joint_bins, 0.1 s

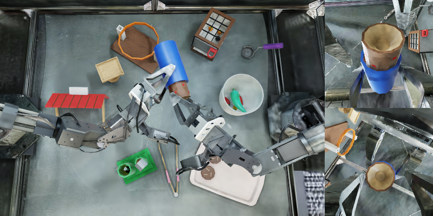R joints 27 -6 34 -85 67 2, 26 -60 264, 69 68 -26, -12 46 88, 61. L joints -11 11 27 114 60 -43, 91 -38 260, 66 -75 -2, 0 3 -100, 56. Camera -122 -7 845, 21 -2 -98, -1 -100 2

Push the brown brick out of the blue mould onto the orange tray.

127 128 128 128 127 128 243 128 128 128 128 128 128 177
